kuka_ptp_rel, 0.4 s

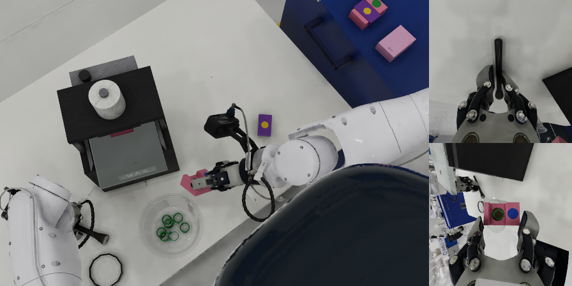R joints -19 -32 -6 -116 45 25 -8, 385 -81 128, 47 55 -69, -12 -73 -67, 72. L joints 26 -78 -40 -41 33 44 -69, 521 201 13, 4 2 -100, 43 -90 0, 10. Camera 207 51 1052, 24 -20 -95, -65 -76 0

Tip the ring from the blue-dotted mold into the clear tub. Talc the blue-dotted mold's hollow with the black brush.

R: PTP_REL {A1 -8.52, A2 -10.44, A3 14.05, A4 -3.36, A5 31.92, A6 4.04, A7 -15.87}
R: GRIP(55.5)
L: GRIP(0.0)
